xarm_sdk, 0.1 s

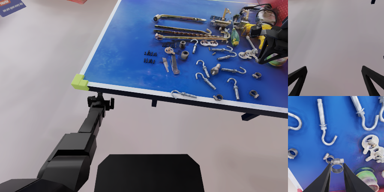R 569 -408 68, 2 2 -100, 95 -32 1, 23. L 606 282 -290, 83 11 -55, 1 -98 -18, 99. Base. Camera 219 25 407, 50 0 -87, 0 -100 0
right.set_servo_cartesian([569.2, -407.9, 67.7, 179.4, -1.6, 71.1])
right.set_gripper_position(192)
left.set_servo_cartesian([605.9, 281.7, -289.6, -162.2, -54.8, -14.0])
left.set_gripper_position(842)
base.move(0.0, 0.0, 0.0)

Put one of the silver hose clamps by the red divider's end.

right.set_servo_cartesian([571.6, -437.2, 63.3, 178.8, -1.6, 76.4])
right.set_gripper_position(137)
left.set_servo_cartesian([605.9, 281.5, -289.7, -162.2, -54.7, -14.1])
left.set_gripper_position(841)
